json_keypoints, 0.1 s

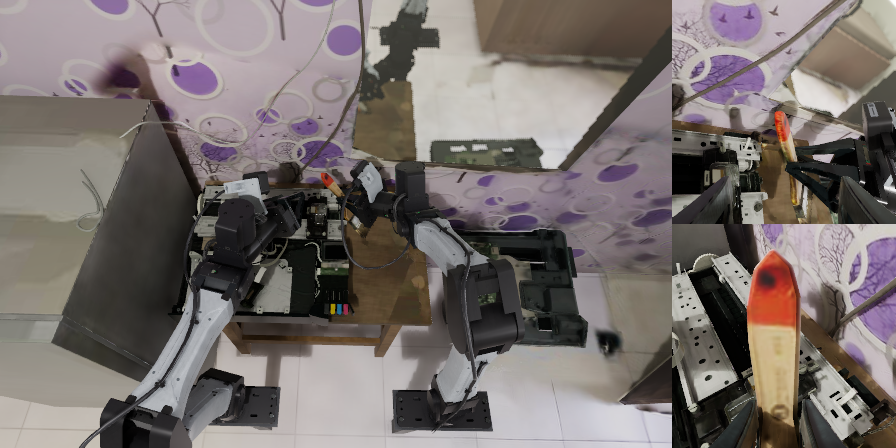R 440 -7 178, 42 81 -40, 87 -49 -7, 22. L 362 109 284, 86 -42 -30, -20 -80 56, 53. Camera -88 22 994, 49 -1 -87, 2 -100 2
{"right": {"points": [388.6, -104.5, 225.9, 421.3, 3.2, 179.1, 457.8, -17.5, 175.9]}, "left": {"points": [259.4, 159.4, 320.5, 354.8, 79.6, 304.7, 369.4, 138.1, 264.1]}}

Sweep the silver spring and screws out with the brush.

{"right": {"points": [408.1, -93.5, 248.0, 433.9, 19.5, 215.4, 452.9, 13.6, 216.1]}, "left": {"points": [275.7, 144.8, 306.8, 372.4, 66.2, 294.4, 385.9, 122.1, 251.8]}}
